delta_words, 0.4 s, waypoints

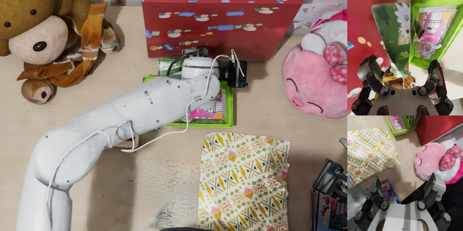R 362 973 144, -39 71 58, 45 -41 80, 120. L 57 1051 387, 2 91 41, -3 41 -91, 120. Camera 1230, 0 97 25, 100 0 0

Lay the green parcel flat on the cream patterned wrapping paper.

R right 0 tipaway 0 open 1 L left 1 down 31 away 26 tipnear 2 close 19
